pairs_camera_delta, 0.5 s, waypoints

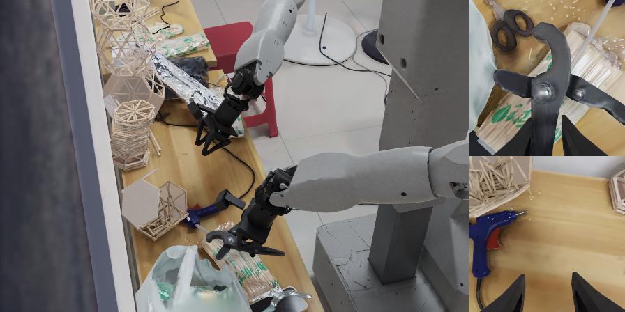R -83 -24 1737, -57 75 32, -38 -59 71, 41. L 20 196 1517, -38 63 68, 31 -60 74, 26. Base. Head 0 57. Camera 1215, 0 -77 -63

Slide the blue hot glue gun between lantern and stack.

R: position x=+27 y=+54 z=-19 rotation rx=-0.7 ry=-2.9 rz=-1.1 grip=+8 | L: position x=+0 y=-2 z=+1 rotation rx=+0.5 ry=-0.2 rz=+0.2 grip=-26 | base forward=+0 left=+0 turn_left=+0.0
